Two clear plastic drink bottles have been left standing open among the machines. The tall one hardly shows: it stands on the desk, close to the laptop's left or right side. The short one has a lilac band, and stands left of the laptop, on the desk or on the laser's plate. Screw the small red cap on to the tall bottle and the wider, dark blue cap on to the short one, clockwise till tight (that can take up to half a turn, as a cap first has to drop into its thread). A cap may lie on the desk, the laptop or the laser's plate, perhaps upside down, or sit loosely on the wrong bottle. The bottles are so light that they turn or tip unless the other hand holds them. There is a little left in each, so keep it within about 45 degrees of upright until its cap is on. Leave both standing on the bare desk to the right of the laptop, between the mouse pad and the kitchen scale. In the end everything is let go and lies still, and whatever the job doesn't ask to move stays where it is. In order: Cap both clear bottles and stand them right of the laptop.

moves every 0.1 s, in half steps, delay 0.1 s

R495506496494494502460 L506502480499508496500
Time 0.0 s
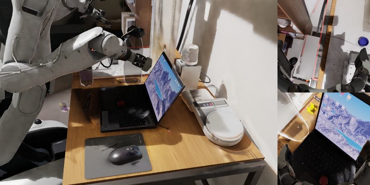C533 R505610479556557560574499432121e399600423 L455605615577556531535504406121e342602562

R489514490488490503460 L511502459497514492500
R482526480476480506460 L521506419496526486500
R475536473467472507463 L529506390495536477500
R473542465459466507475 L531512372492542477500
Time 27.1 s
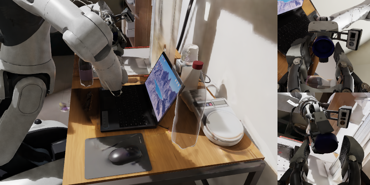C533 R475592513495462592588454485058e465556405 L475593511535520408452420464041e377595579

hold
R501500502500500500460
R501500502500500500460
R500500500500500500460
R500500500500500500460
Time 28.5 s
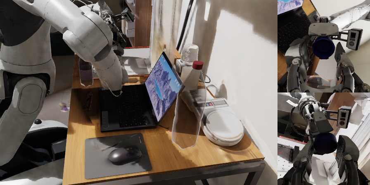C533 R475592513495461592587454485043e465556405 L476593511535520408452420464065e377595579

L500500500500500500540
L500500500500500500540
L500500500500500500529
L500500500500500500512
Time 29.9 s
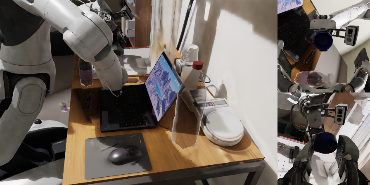C533 R474592513493463592587452487043e465555404 L473591519535520408453419465120e374595583

R512492500486492464490 L477500539503498493500e470494534
R513490498482488450490 L474506529503496491500e461496532
R519484500481488441490 L459524515508494483500
R521484499478488438490 L450532504509490473500
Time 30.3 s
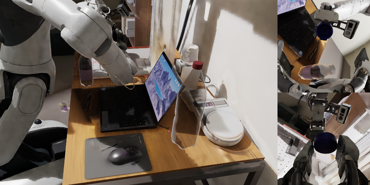C533 R475591514472483595563423505043e464550401 L467592525541519411445427459120e362595587

R519482500478486438490 L435546499511488466500
R520480501478486438490 L424554497514488462500
R520480501478486438490 L418556496513488465500
R517478501480486437490 L418556496513488465500
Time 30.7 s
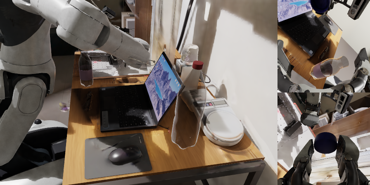C533 R477590514461511592527407523043e462545399 L455601525552515416433446449120e344597583

R517478501480486437490 L417560494514490467500
R516478502478484438490 L419562493513492468500
R517478503479484439490 L424564490512494471500
R517478503481484438490 L430566488510492472500e428478456
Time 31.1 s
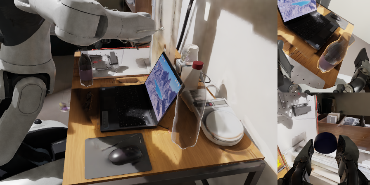C533 R481587514465547581476412541043e461542397 L438614524561508421425475439120e323595573

R516480502478484438490 L436568489510492472500e442472492
R514480503478484438490 L433572489513496472500
R510478505479482439490 L441566486510498479500
R509480506479482439490 L455556489506500484500e490482540
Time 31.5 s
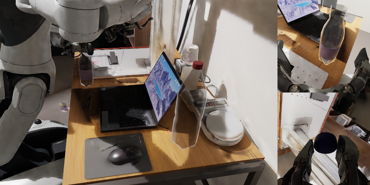C533 R485585513484572567437440549043e463540399 L428625522565501424425494435120e316591572

R507482507481484445490 L470538494504500488500e501488542
R504482507483484452490 L474532493506502494500
R503486505489488464490 L488516496
R501490504494492476490 L494508499
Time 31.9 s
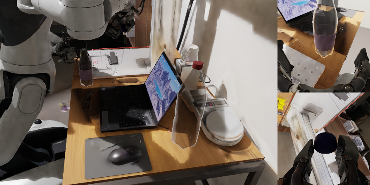C533 R486583514502581558418468548043e465539401 L424630521565500424424499435120e315590575

R500496500495496489490
R497498502
hold
hold
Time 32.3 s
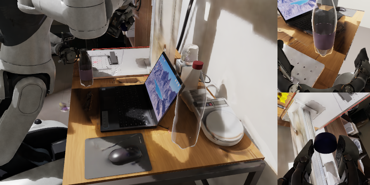C533 R486583514504582557417471547043e466539401 L424630521565500424424499435120e315590575

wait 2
L508500487
L515500476
L532496458
L545496444
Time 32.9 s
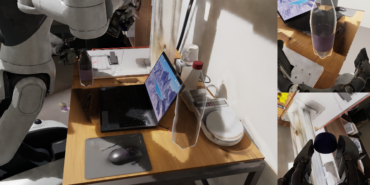C533 R486582514504582557417471547043e466539401 L427631517565501424424499435120e317592572

L552494437
L553496439e546528475
L542498451e540522484
L533496462
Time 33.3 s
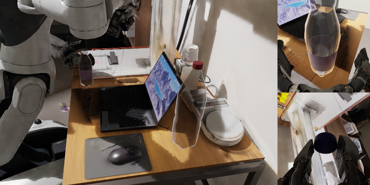C533 R486582514504582557417471547043e466539401 L436630505565500424424499435120e324596567

L522498476
L516498485
L507500493
L503500498
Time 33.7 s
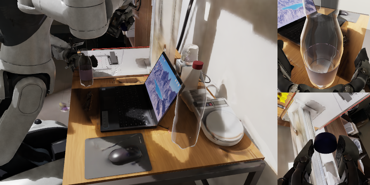C533 R486582514504582557417471547043e466539401 L439630502565500424424499435120e327598565

hold
hold
L502498499500500500460
L502498499500500500460
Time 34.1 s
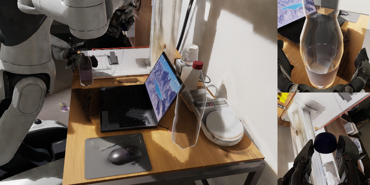C533 R486582514504582557417471547043e466539401 L439630502565500424424499435099e327598565

L502498499499500498460
L502498499499500498460
L500500500500500500460
L500500500500500500460
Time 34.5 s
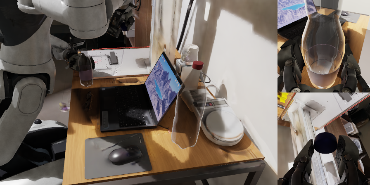C533 R486582514504582557417471547043e466539401 L440630502565499424424499435070e327598565

L500500500500502500460
L500500500500502500460
hold
hold
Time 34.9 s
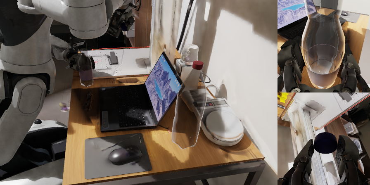C533 R486582514504582557417471547043e466539401 L440630502565500424424500435070e327598565

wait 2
L500490500
L500478500
L504458502502498499490
L506446506
L529452519509494496490
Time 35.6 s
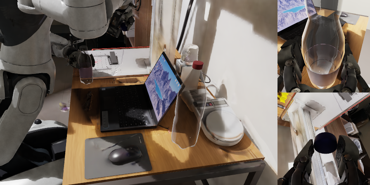C533 R486582514504582557417471547043e466539401 L440623502565500424424500435070e327598565

L553468534517490494490
L586474551525484491490
L605478563531480489490
L613476567533480488490e565518512
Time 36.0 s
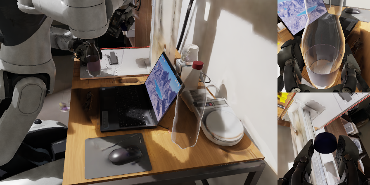C533 R486582514504582557417471547043e466539401 L458619512574512433432517428070e334600565

L613478567534480490490e572516515
L610480566536482489490
L609478565534482490490
L602480560532482491490
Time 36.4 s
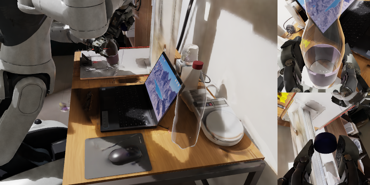C533 R486582514504582557417471547043e466539401 L477617524581521446442537427070e346602566

L593482554528484491490
L568488539520488494490
L546490527514492496490
L522494512505496497490
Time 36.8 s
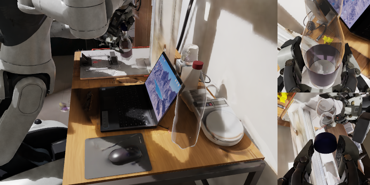C533 R486582514504582557417471547043e466539401 L491614533587525457450550429070e357603568

L508496505
hold
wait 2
R503512508502500499505
R505526518
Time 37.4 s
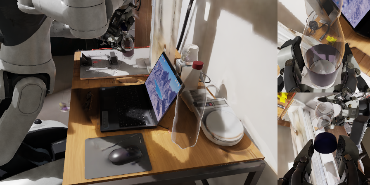C533 R487583515505582558416472547043e467539403 L492614533587524458451551429070e358602568

R503544527
R501550531
R498544525
R497536521
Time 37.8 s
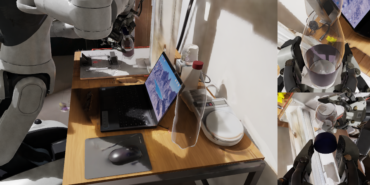C533 R488591521505582558416472547043e470541406 L492614533587524458451551429070e358602568

R499528517
R497524514
R497522514e512492514
R499520513e512488514
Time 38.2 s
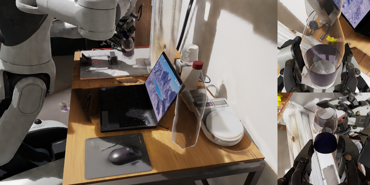C533 R488596523505582558417471547043e472542409 L492614534587524458452551429070e358602568

R500512507
R499506503 L501494494
R498504501 L500492493
R498502501500526519500 L500492493
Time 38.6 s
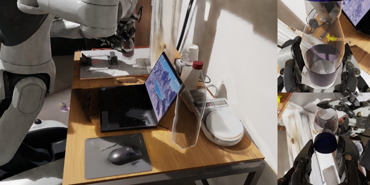C533 R488597524505582557419469550043e473541410 L492615534588525459452551429070e358602568

R497502502502552537500 L500492493
R497504502503558541500 L501492494
R497504502503558541500 L501494494
R497504502504558543500 L501496497
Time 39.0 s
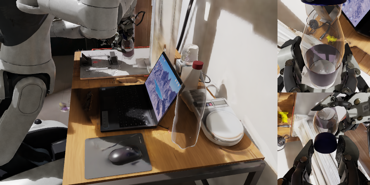C533 R488597524505582557454451574043e473543410 L492614534587524458452551429070e358602568

R497504502504560543500
R497504499503560541500
R498504501503558541500
R498504501504558543500
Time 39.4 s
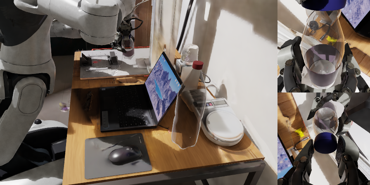C533 R487596524505582557506443582043e472547410 L492614533587524458452551429070e358602568

R498504501504560543500
R498506501502564544500
R498506501503564546500
R498504501502560544500
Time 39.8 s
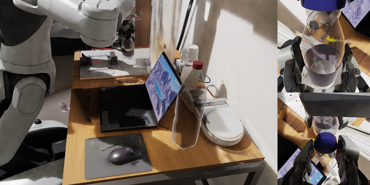C533 R487596525505582558563453561043e472548411 L492614534587524458452551429071e358602568

R498504501501560542500
R498504501503560541500
R498504501504558543500
R498504501502560544500
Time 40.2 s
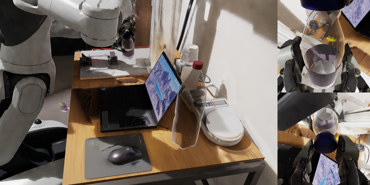C533 R487596525505582558594477524044e473548411 L492614534587524458451551429071e358602568

R500506500502560544500
R499506498503560541500
R501506497502560544500
R499506498502560544500
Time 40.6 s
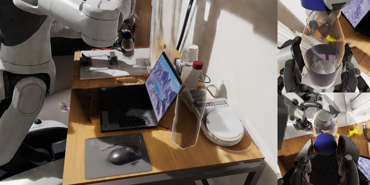C533 R488596525505581558598508480044e473549412 L492614533587525458451551429071e358602568

R499508498502560544500
R497508499502560544500e495526503
R497508499502560544500e495530503
R496508501503560546500
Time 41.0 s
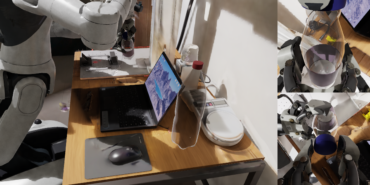C533 R488596526506581558576534445044e472552412 L492614533587525458451551429071e358602568

R494510499502558544500
R492504495500532526500
R491498494500506507500
R491494489
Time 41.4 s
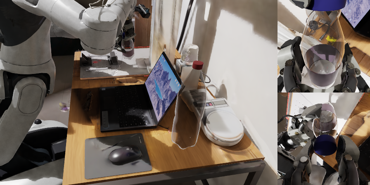C533 R489595525506581558553547429043e471554412 L492613533587524457451551429071e358602568

R491492487
R492494491 L501506504
R492498495 L501510509
R493502497 L499510510
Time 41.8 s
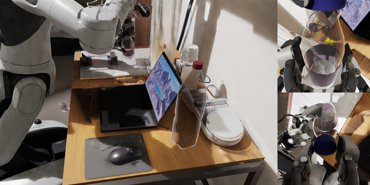C533 R489594524506581558553547429043e471553411 L492612532587523457451551429071e358602567

R493502497 L498510508
R492502495 L500510507
R493502497 L500508507
R493502497 L500508507
R493502497 L500508507
R493502497 L500510507
R493502497 L500510507
R493502497 L500508507
R493502497 L500508507
R493502497 L500508507
R493502497499500503490 L500508507502498503540
R493502497 L500510507502498503540
R496502498 L499506506501500502540
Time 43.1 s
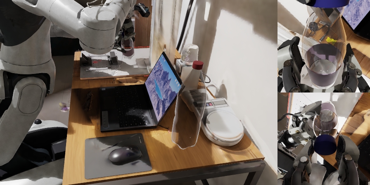C533 R487595524504581558553547429043e471553411 L493614534588525459452551429096e358602567

L498500494500502500525
L498500494500502500511
L498500494
L499498496
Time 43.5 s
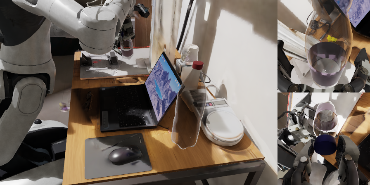C533 R487595524504582558552547429043e471553411 L492614533587525458451551429120e358602568

hold
hold
L491496504
L481494508
L463492520
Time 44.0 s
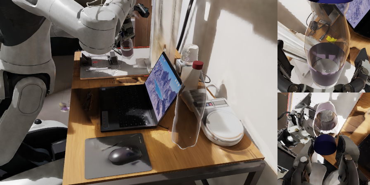C533 R487595524504582558552547429043e471553410 L491613534587524457451551429120e356602568

L448488527
R504498481497502502490 L436486534
R510496460495506503490 L432484535
R518492426493512507490 L439486530
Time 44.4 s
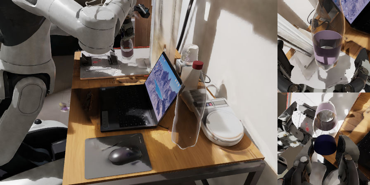C533 R489594518504583556549547426043e468550406 L478609540587524457451551429120e345601571

R524492401488516510490 L448488527
R531492382485522510490 L463492520
R530490378487524509490 L472496516
R529490373487524509490 L486496507
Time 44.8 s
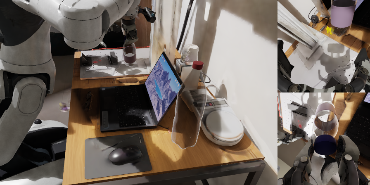C533 R493593499505587548536544417043e459542397 L471608543587525458451551429120e338600573

R527490373487526509490 L494500502
R528490372488528508490
R528490372488528508490
R528492372489528509490
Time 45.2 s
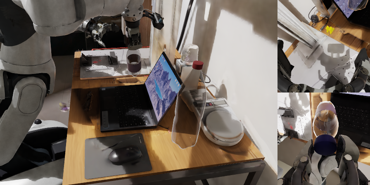C533 R498591474507592540518538409043e446531388 L471608543587525458451551429120e337600574

R527490373491528508490e436438482
R526490371490530507490e439438487
R525494369487530506490
R524494372490528507490
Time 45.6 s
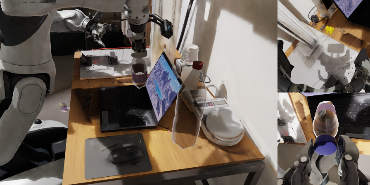C533 R504589449509594532497532405043e434521384 L470608543587525458451551429120e337600574

R524496372490528507490
R525498374489528505490
R525500374489526505490
R529508376488524508490
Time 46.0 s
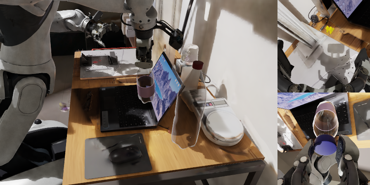C533 R509588424511597523479525406043e430516384 L470608543587525458451551429120e337599574

R532514377487522509490
R541530387485514510490e548494514
R550542398482508512490e569508517
R551554417481502515490
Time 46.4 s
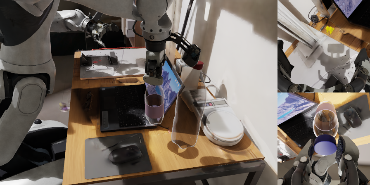C533 R519594397506599508467510406043e438518387 L470608543587525458451551429120e337599574

R551560438484498513490
R539550465491496508490
R527540480496496505490
R513522494e520510509
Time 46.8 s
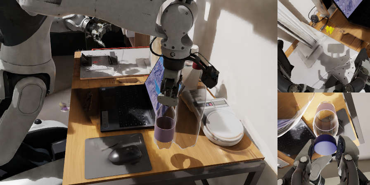C533 R526601389502600501468502405043e447523389 L470608543587525458451551429120e337599574

R502510503e508496505
R497502499
hold
hold
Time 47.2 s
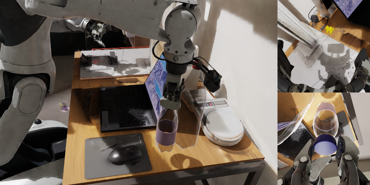C533 R527602389501600502468502405043e449525390 L470608543587525458451551429120e337599574

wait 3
R500510500
R500520500
R500534500
R501540502
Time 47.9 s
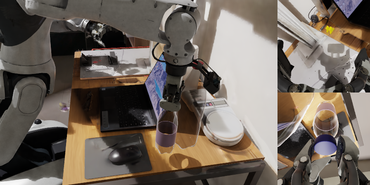C533 R527605389501600501469502405043e449526390 L470608543587525458451551429120e337599574

R498534501
R498524501
R500514500
R500510500
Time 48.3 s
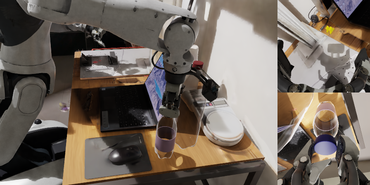C533 R527610389501600502469502405043e450527390 L470608543587525458451551429120e337599574

R500506500e506492506
R500504500e506492506
R496504498
R499502498
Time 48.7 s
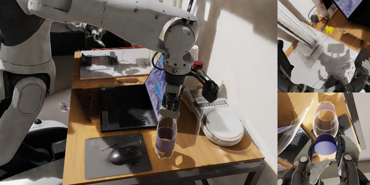C533 R527611389501600502469502405043e451527390 L470608543587525458451551429120e337599574

R499504498
R498502501
hold
R498502501501500502522
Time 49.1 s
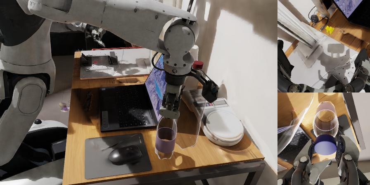C533 R527611389501600502468502405045e451527390 L470608543587525458451551429120e337599574

R498502501501500502522
R500502500501500502516
R503496501
hold
